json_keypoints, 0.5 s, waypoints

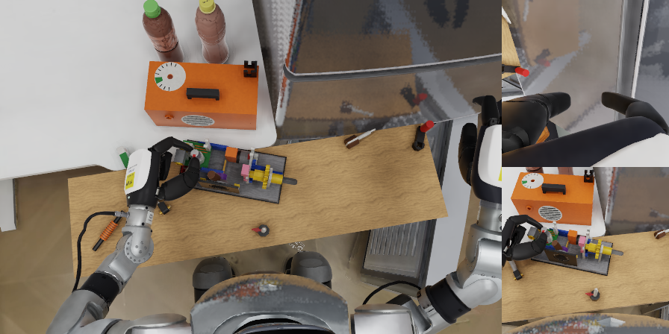R 318 -363 281, 80 -5 -60, 60 1 80, 36, tips -19 97 190, -19 146 197, -18 100 111, -38 101 108, -57 106 101. L 325 136 84, 44 -85 -31, 90 41 16, 14, tips 10 107 186, 12 136 192, 12 102 112, 31 108 109, 49 113 101. Camera 117 22 891, 21 -1 -98, -5 -100 0
{"right": {"points": [222.1, -357.1, 353.5, 301.2, -362.9, 259.1, 334.8, -362.1, 303.8], "thumb": [-18.7, 96.8, 189.7], "index": [-19.3, 146.4, 197.3], "middle": [-18.2, 100.4, 110.6], "ring": [-37.6, 101.2, 107.5], "little": [-56.7, 105.7, 101.2]}, "left": {"points": [272.2, 237.9, 120.7, 339.6, 143.2, 86.5, 309.4, 129.6, 81.0], "thumb": [9.7, 106.6, 186.4], "index": [11.5, 136.1, 191.9], "middle": [12.4, 102.3, 112.4], "ring": [31.4, 108.0, 109.2], "little": [49.5, 113.3, 101.3]}}

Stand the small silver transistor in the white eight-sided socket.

{"right": {"points": [222.1, -357.1, 353.3, 300.1, -362.8, 257.4, 336.0, -361.9, 305.2], "index": [-19.3, 145.8, 197.1], "middle": [-18.3, 100.3, 110.8], "ring": [-37.6, 101.3, 107.4], "little": [-56.8, 105.6, 101.4]}, "left": {"points": [276.5, 240.7, 122.6, 333.7, 141.6, 85.1, 315.3, 134.2, 82.0], "thumb": [9.7, 106.3, 186.5], "index": [11.5, 136.0, 191.9], "middle": [12.3, 102.3, 112.3]}}
